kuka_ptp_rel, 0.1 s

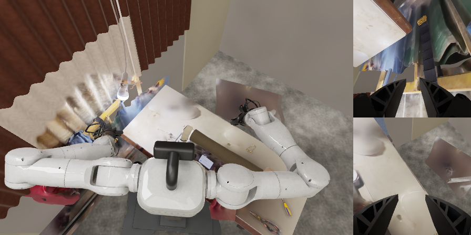R joints -34 -7 17 -107 80 48 -1, 437 -335 189, 44 17 -88, 41 -91 3, 44. L joints 75 14 -24 -137 78 21 -45, 326 383 180, 69 22 -69, -35 94 -5, 32. Camera -153 -18 1274, 47 3 -88, 8 -100 1

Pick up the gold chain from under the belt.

R: PTP_REL {A1 0.02, A2 -0.19, A3 -1.76, A4 2.31, A5 -10.63, A6 -0.76, A7 9.69}
R: GRIP(30.4)
L: PTP_REL {A1 -1.16, A2 -1.83, A3 -1.97, A4 -0.09, A5 -0.99, A6 -3.43, A7 1.25}
L: GRIP(32.2)
